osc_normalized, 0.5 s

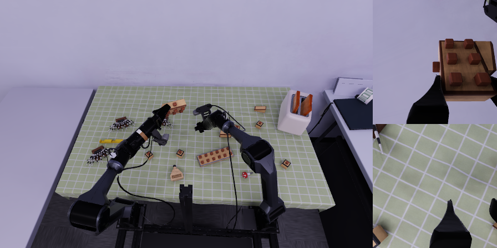R 441 -42 78, 39 16 -91, 42 -91 2, 53. L 330 133 355, 78 -61 10, 32 26 -91, 63. Camera -195 18 1016, 57 4 -82, 3 -100 -2

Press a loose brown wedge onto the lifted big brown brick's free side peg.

[0.314, -0.219, -0.048, 0.021, -0.046, -0.331, -0.08, 0.000, 0.000, 0.000, 0.000, 0.000, 0.000, 0.55]
